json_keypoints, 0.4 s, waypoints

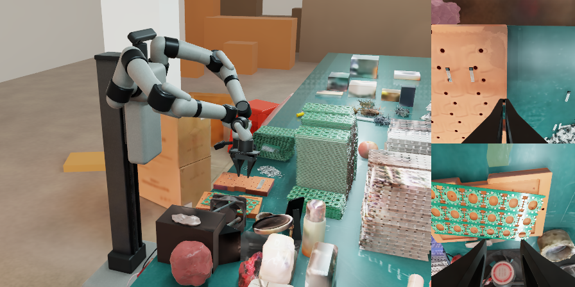R 470 -141 125, 1 -21 -98, 100 -1 1, 34. L 387 81 54, -1 -1 -100, 0 100 -1, 2. Camera 879 -1673 828, -30 89 -34, 95 32 0
{"right": {"points": [469.6, -116.2, 242.4, 443.6, -140.8, 124.8, 497.1, -141.3, 125.2]}, "left": {"points": [388.6, 82.3, 174.1, 387.5, 91.9, 54.0, 387.4, 69.5, 54.3]}}

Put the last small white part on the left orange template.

{"right": {"points": [470.3, -117.5, 242.8, 442.7, -141.9, 125.3, 497.5, -142.2, 125.3]}, "left": {"points": [371.9, 23.5, 176.2, 372.3, 32.4, 56.1, 372.2, 12.4, 56.3]}}
